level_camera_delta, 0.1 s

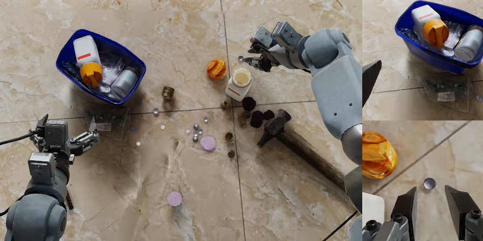R 179 1286 481, -46 84 27, 52 1 85, 29. L -246 1103 271, 4 59 80, 100 0 -5, 101. Camera 1329, 0 97 23, 100 0 0

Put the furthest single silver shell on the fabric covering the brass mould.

R500501500500500500499
